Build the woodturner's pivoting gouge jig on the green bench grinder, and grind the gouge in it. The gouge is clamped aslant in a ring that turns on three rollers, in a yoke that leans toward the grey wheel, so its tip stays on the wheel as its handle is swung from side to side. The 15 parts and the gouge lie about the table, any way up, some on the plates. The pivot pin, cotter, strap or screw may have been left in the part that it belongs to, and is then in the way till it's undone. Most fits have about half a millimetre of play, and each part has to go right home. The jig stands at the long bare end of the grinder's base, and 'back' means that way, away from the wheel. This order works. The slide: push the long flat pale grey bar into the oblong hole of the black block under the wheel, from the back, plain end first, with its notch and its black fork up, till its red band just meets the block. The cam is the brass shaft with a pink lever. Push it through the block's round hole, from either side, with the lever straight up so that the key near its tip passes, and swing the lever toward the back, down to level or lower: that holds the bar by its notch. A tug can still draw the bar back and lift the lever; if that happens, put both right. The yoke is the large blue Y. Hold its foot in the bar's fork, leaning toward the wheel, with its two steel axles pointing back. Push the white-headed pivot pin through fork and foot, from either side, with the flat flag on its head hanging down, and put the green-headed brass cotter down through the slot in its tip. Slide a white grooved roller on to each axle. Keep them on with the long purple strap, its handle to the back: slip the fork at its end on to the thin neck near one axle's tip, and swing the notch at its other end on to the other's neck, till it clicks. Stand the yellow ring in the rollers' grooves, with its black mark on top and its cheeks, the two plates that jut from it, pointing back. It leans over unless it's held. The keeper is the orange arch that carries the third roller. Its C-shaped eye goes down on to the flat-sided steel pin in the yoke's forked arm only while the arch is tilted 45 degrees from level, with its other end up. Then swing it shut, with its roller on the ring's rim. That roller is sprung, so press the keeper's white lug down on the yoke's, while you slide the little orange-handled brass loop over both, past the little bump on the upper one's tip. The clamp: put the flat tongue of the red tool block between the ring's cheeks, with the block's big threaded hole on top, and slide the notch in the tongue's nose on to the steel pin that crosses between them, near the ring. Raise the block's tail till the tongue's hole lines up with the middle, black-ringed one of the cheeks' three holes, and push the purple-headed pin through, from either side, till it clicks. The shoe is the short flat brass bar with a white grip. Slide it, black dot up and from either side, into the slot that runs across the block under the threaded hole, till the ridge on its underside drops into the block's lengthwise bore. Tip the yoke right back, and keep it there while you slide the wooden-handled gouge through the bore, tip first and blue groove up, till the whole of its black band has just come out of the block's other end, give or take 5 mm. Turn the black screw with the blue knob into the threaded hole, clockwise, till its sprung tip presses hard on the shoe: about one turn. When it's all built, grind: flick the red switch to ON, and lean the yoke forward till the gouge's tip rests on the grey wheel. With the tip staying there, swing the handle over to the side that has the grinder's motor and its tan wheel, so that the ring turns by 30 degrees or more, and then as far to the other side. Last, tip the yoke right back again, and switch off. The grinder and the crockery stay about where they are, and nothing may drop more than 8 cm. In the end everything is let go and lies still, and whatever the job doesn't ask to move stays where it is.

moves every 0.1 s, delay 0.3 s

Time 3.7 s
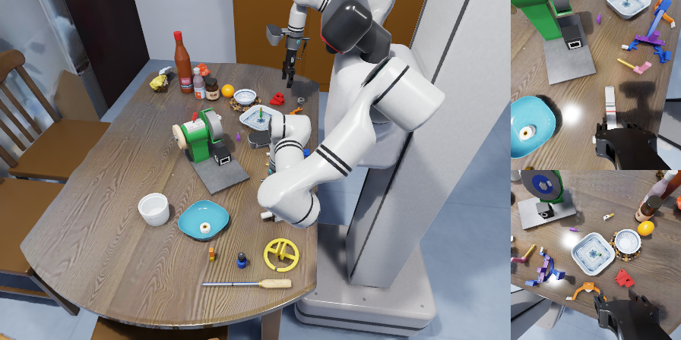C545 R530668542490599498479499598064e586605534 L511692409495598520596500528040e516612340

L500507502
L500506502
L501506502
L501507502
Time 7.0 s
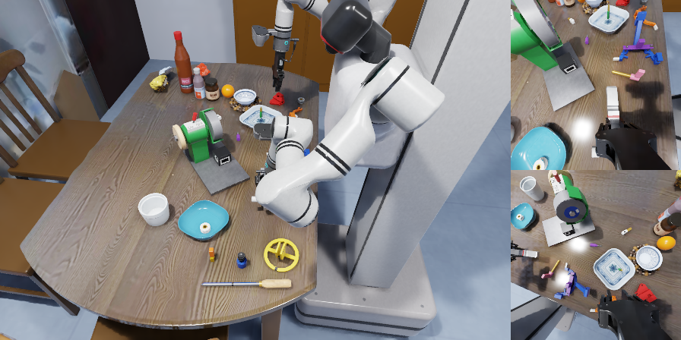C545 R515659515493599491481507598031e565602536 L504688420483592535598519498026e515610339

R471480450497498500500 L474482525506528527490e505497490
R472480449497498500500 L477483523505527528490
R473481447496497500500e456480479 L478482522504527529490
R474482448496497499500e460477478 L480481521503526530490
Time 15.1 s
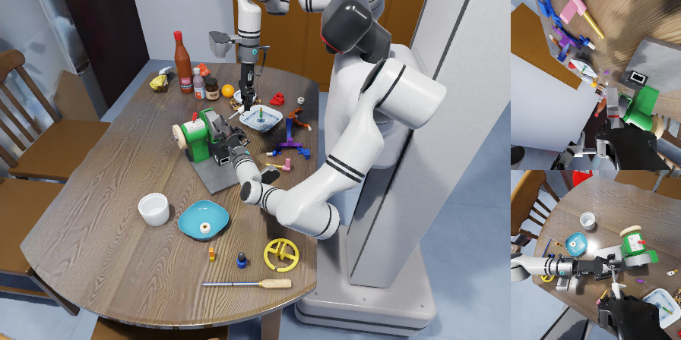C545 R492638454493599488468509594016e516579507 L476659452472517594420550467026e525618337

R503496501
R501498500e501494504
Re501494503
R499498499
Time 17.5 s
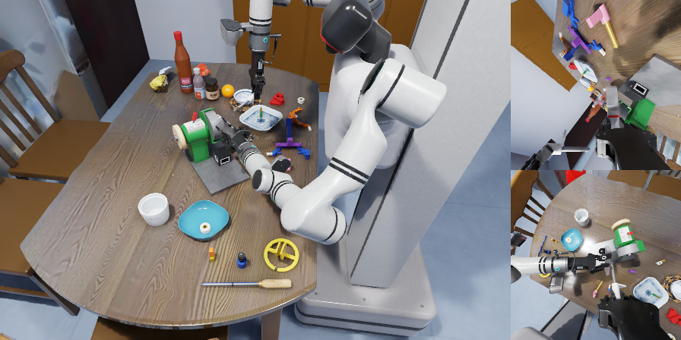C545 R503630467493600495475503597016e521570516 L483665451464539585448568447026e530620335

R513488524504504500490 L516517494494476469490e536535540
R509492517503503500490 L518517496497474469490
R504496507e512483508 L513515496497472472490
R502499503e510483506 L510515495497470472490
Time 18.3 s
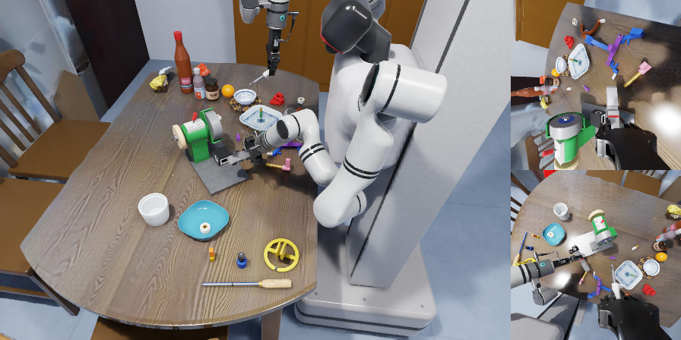C545 R511624480493600503483496598016e530558525 L493680444466581547559557444026e542633361

Re505492502 L499514494498466479490e465486517
Re505491502 L496514493498465480490
L489514491499464482490
L487514492500463482490
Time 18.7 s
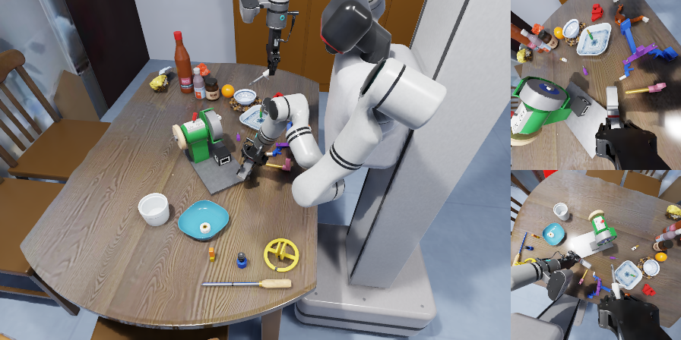C545 R511624480493600503482496598016e531557525 L493685441474591532592534479026e533630369

L485512494500467484490e479486513
L483510495500471486490e480486511
L485507496501479491490
L488504497501487495490
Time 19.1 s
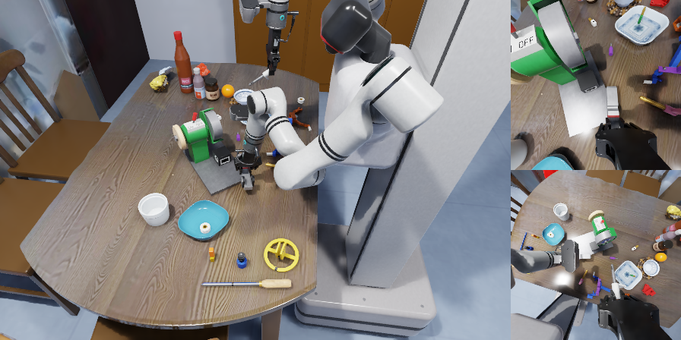C545 R511624480493600503483496598016e531556526 L487692437487597519593506535026e523625376

L496502499501494497490e491494498
Le493495497
hold
hold
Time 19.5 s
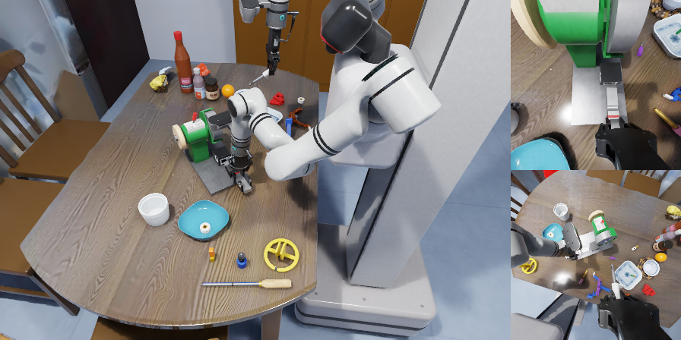C545 R511624480493600503483496598016e531556526 L483694436490598518586499551026e520622377

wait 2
L499499503
L497499505
L498500506
L499500506e487490497
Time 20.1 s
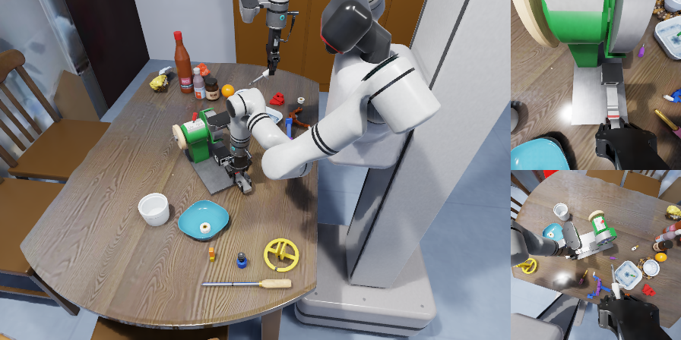C545 R511624480493600503483496598016e531556526 L483694436490598518586499551026e518621377

L498500506e484487496
L495499503
L496499504
L496499506
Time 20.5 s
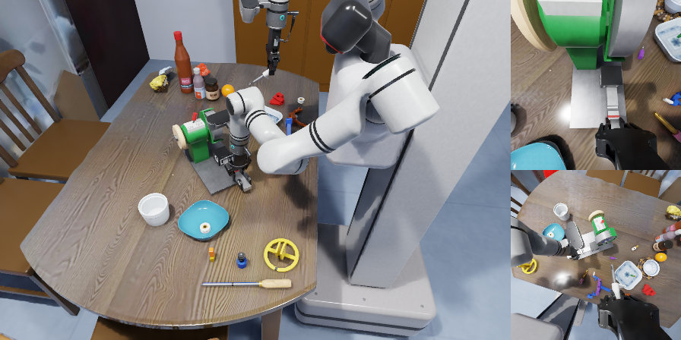C545 R511624480493600503483496598016e531556526 L482694438491598518586499551026e515619377

L500500500500500500490
hold
hold
hold
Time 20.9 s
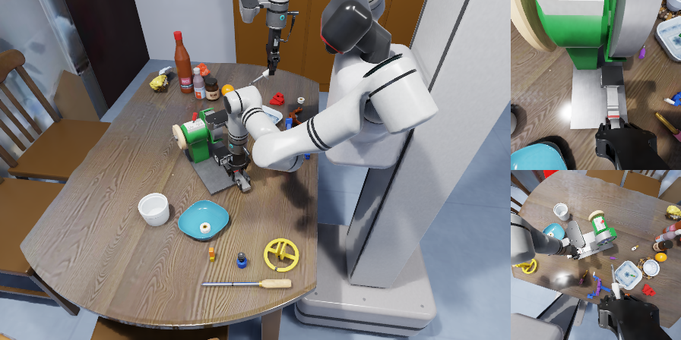C545 R511624480493600503483496598016e531556526 L482694438491598517586499551026e514617377

hold
L499501501
L498500503501500500490
L497500504
L498500503e490491497
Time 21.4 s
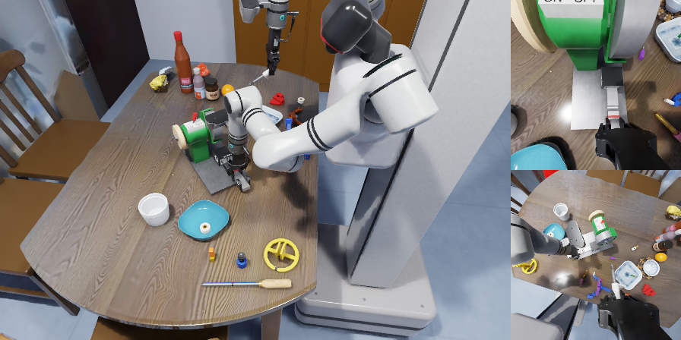C545 R511624480493600503483496598016e531556526 L482694438491598517586499551026e513617377

Le490491497
hold
hold
hold
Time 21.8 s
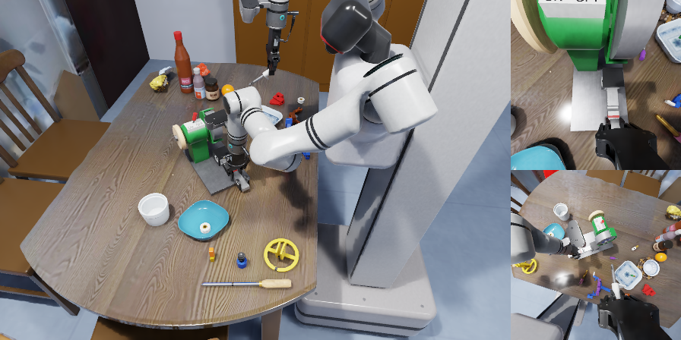C545 R511624480493600503483496598016e531556526 L481694438491598518586498551026e512615377

L498500503500500500506
L497500506
L497499506
L496499507e492490504
L495499508e491488504
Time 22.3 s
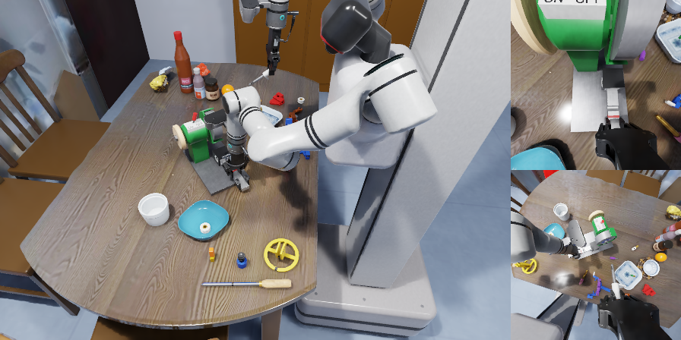C545 R511624480493600503483496598016e531556526 L481695439492598517586498551026e510613377

L495498507
L495498509
L500500500500500500500
L500500500
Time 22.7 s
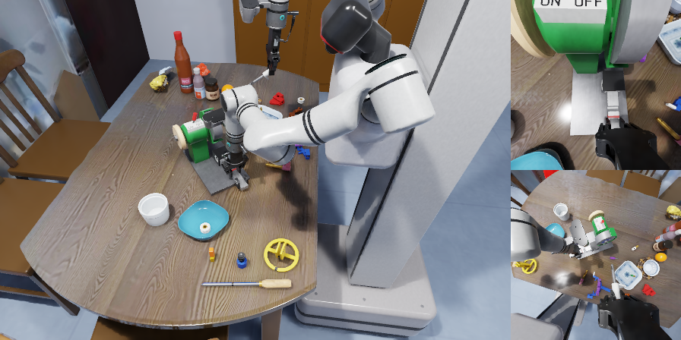C545 R511624480493600503483496598016e531556526 L480695440493598516586498551026e509611379

hold
hold
hold
L499500503501500501500
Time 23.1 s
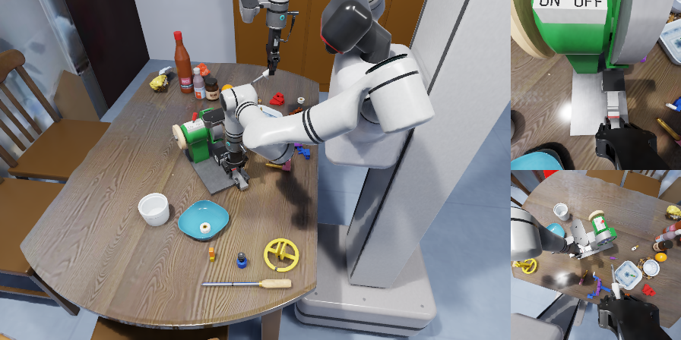C545 R511624480493600503483496598016e531556526 L480695440492598517586498551026e508611379

L498499506502501502500
L497499507503501503500
L496499509503501502500
L494498512e493490504
L500500500500500500500
L500500500
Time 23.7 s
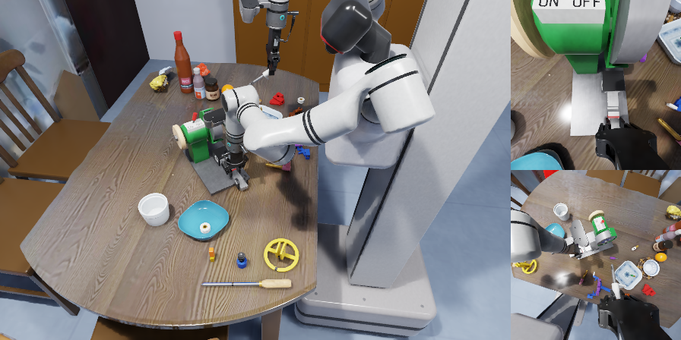C545 R511624480493600503483496598016e531556526 L480695441491598517587499550026e508610379

hold
hold
hold
hold
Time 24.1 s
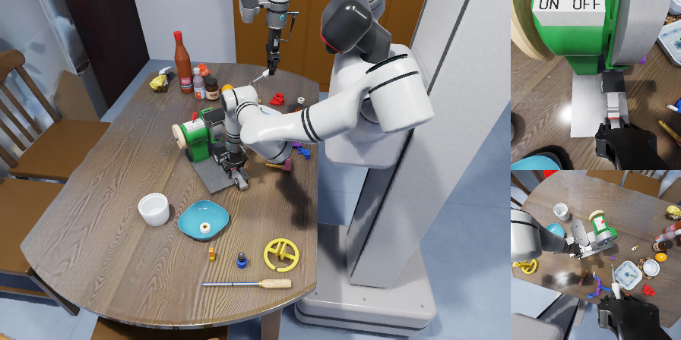C545 R511624480493600503483496598016e531556526 L479695441491598518587499550026e507609379

L500498504501500500500
L499496507502501501500
L499497506
L499497505501500501500
L498498504501498501500e495493499
L498498503e494493498
L498498501502500501500
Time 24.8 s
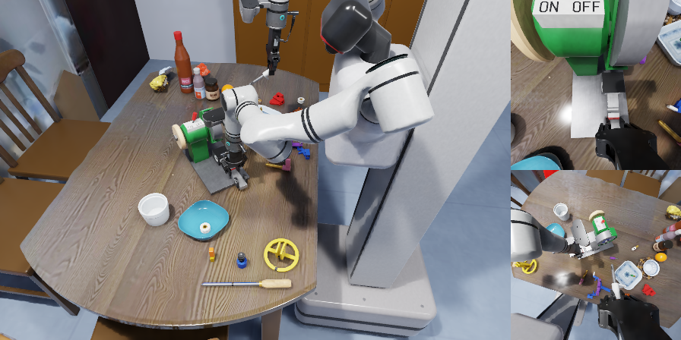C545 R511624480493600503483496598016e531556526 L479695442491598518586499550026e507608379

L499499502503501502500
L501500502502502501500
L503500502500503499500
L504500502499502498500e495492504
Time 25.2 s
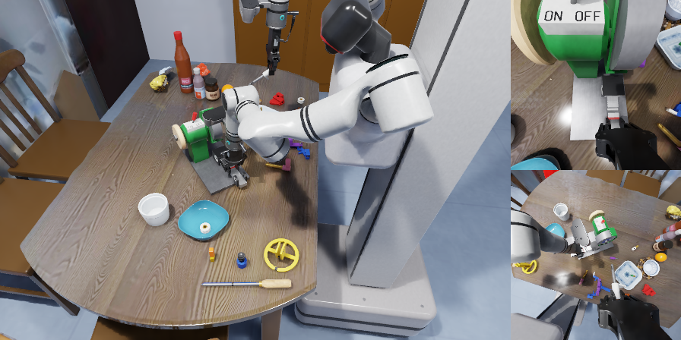C545 R511624480493600503483496598016e531556526 L478694443488597521586499550026e505607378

L506500502498501497500e495490506
L505500500498500498500
L504500498498499498500
L502500498499498500500
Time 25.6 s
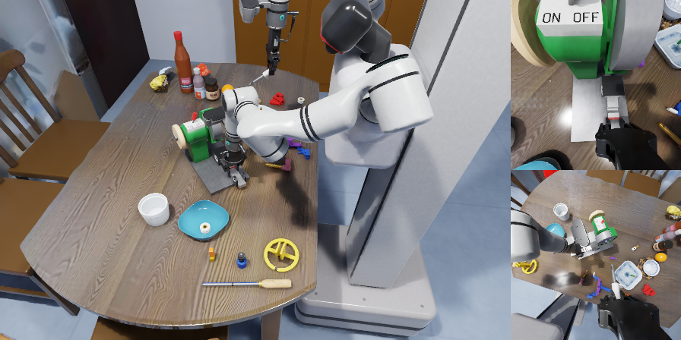C545 R511624480493600503483496598016e531556526 L478694443490598520587499549026e505606378

L500500497500497501500
L500501498501499501500
L500501500501501500500e497496496
L501501500e496494499
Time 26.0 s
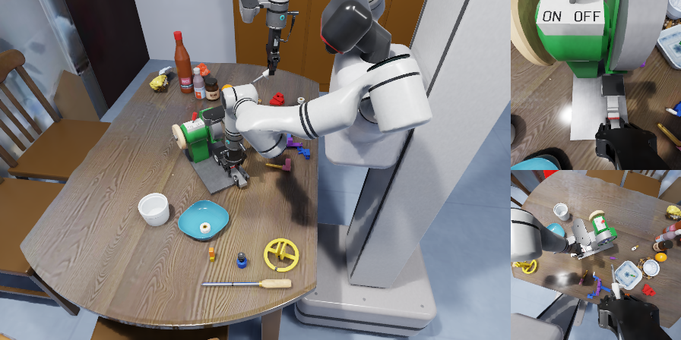C545 R511624480493600503483496598016e531556526 L479694443489598519586499552026e504605379

L502500500499501499500
hold
hold
hold
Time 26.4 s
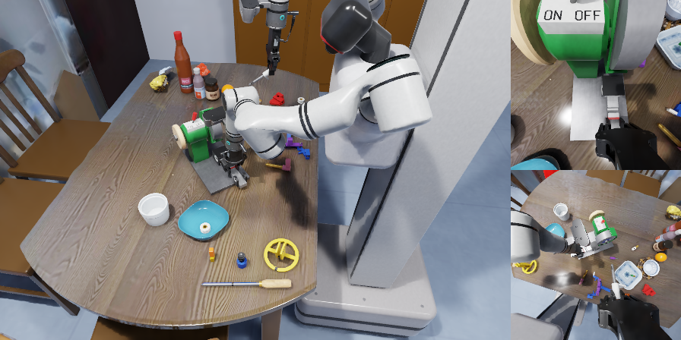C545 R511624480493600503483496598016e531556526 L478694443489597520586499551026e503604378

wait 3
L500499502501501500500
L499498505
L499498506502500501500
L498498508
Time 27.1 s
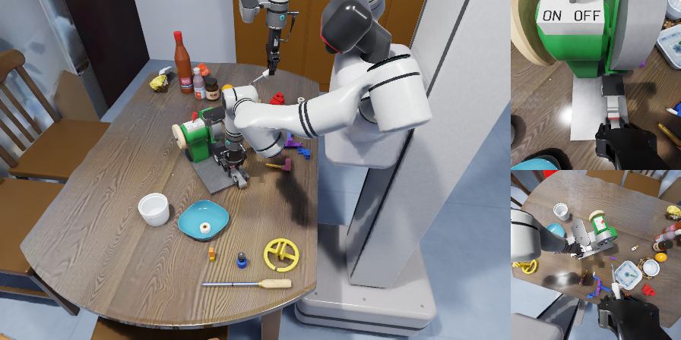C545 R511624480493600503483496598016e531556526 L478694443490598519587499550026e503604378

L497498509
L497498509
L497498510
L496498512e498492509
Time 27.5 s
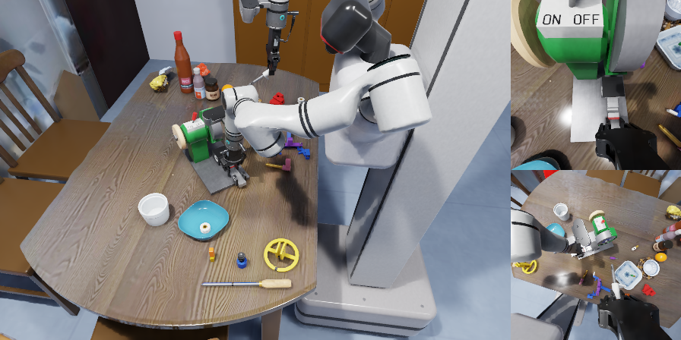C545 R511624480493600503483496598016e531556526 L478694444489598519586499550026e503603380

L500500500500500500500
L500500500
hold
hold
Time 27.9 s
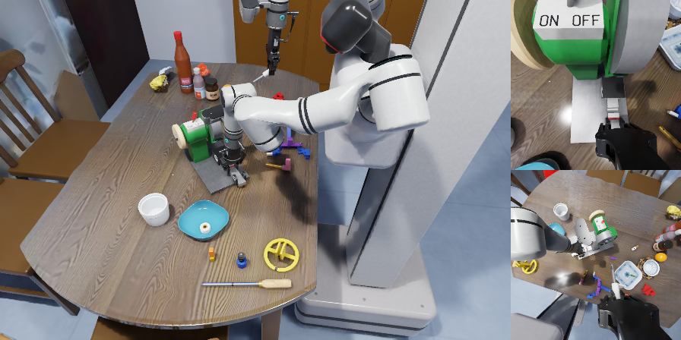C545 R511624480493600503483496598016e531556526 L478694445490598518586500550026e503602381

hold
L498499503
L497498505
L496497505
L495497507
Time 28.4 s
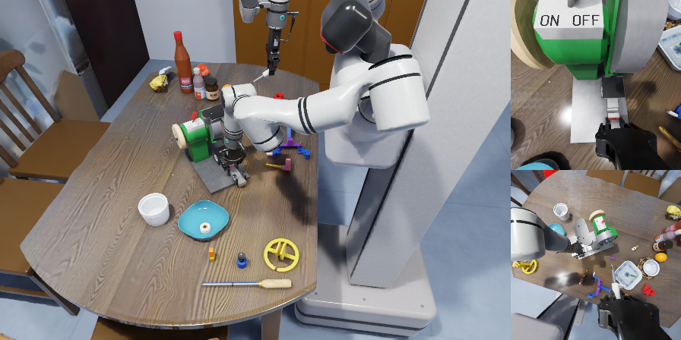C545 R511624480493600503483496598016e531556526 L478694445490598518586499550026e503601381

L493497510
L500500500500500500500
L500500500
hold
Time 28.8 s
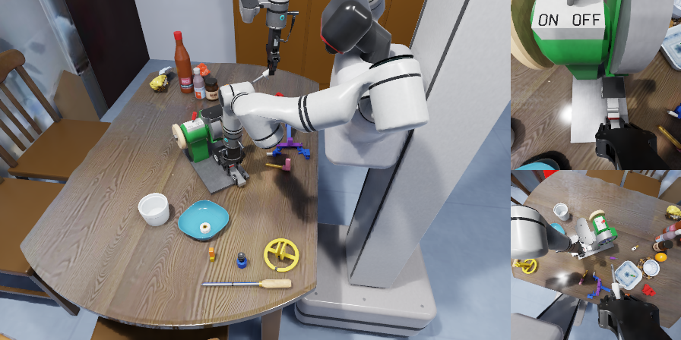C545 R511624480493600503483496598016e531556526 L477694445491598517586499550026e503601383

hold
hold
L498498503
L496497506502500501500
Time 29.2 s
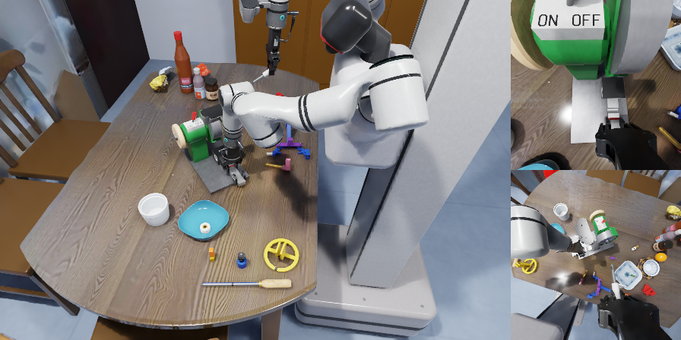C545 R511624480493600503483496598016e531556526 L477694445491598517587499550026e503601383

L496497505
L496497504
L495497503501499501500
L494498503501498502500
L494498504502499502500
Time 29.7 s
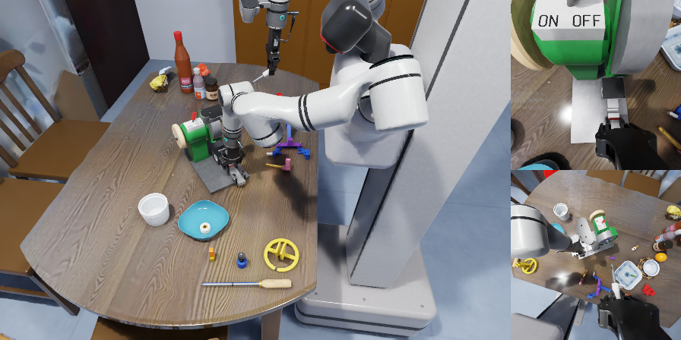C545 R511624480493600503483496598016e531556526 L477694445491598518586499550026e503601383

L494498504503501503500
L498499502502502501500e496496494
L501499502501502500500e496494498
L502499502500502499500
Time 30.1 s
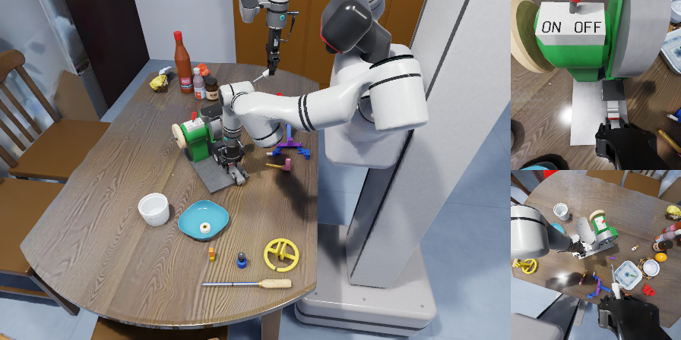C545 R511624480493600503483496598016e531556526 L476694447489597520586499551026e503600383

L503499501499502498500
L502499500498500499500
L501500498498498499500
L499500498499497500500
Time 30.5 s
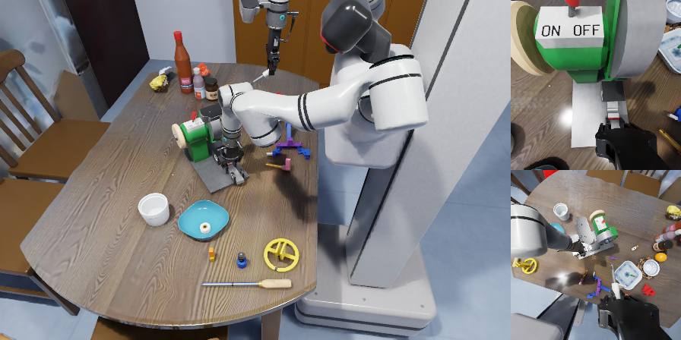C545 R511624480493600503483496598016e531556526 L476694447491598520587498549026e502599383

L497500497500497501500
L497500498501500502500
L497500499
L498500499e497495499
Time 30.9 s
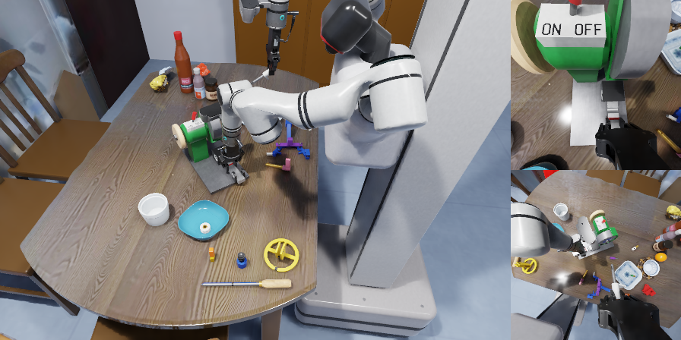C545 R511624480493600503483496598016e531556526 L477693447491598519586499551026e502599384

L499500500500501500500e497494501
L498499499
hold
hold
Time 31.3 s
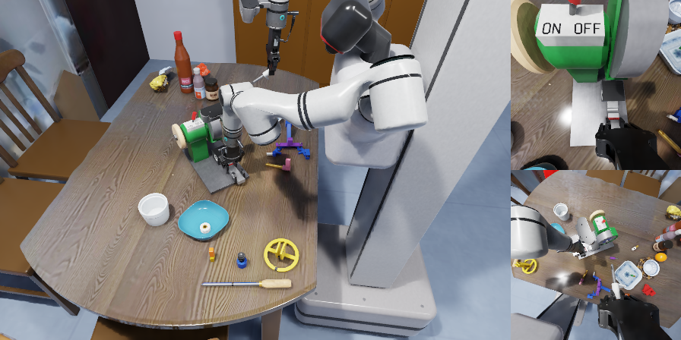C545 R511624480493600503483496598016e531556526 L477694447490598519587499550026e502598383

hold
L498498502
L497497505501500501500
L497497506
L496498507
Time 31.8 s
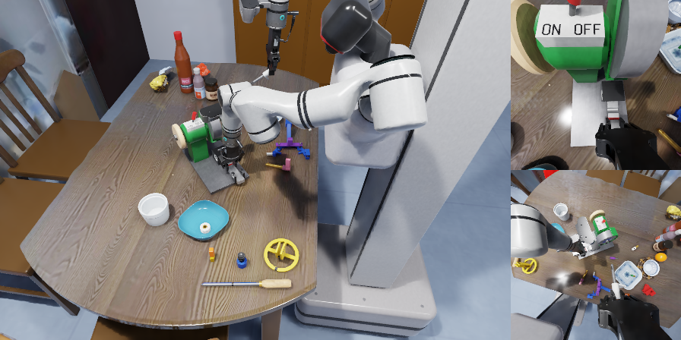C545 R511624480493600503483496598016e531556526 L476694447490598519587499550026e501598383

L495498509
L496498508
L496499508
L495499508
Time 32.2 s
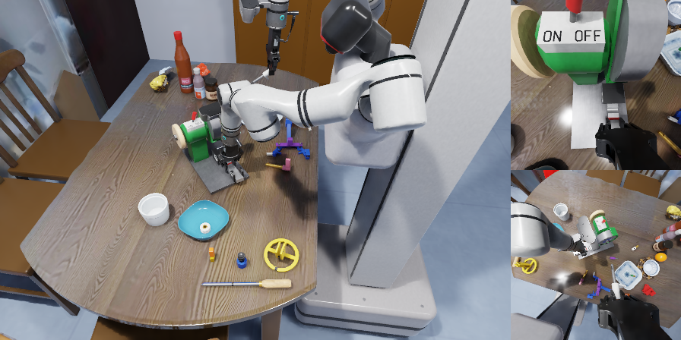C545 R511624480493600503483496598016e531556526 L475693448490598520587499550026e502597385

L495499508
L495499508
L495499509
L495499508
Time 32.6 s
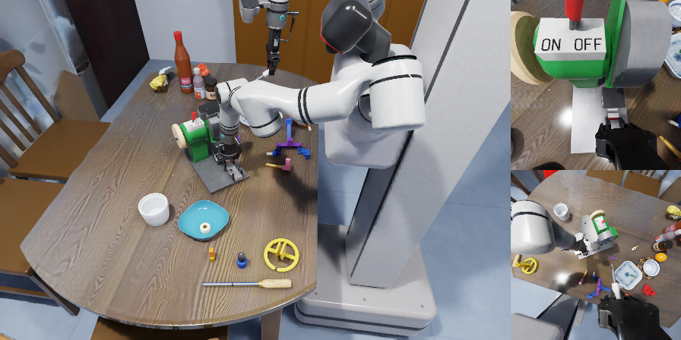C545 R511624480493600503483496598016e531556526 L474693450490598520587499550026e503597388

L495499508
L495500509e504494515
L495500508e505494515
L500500500500500500500
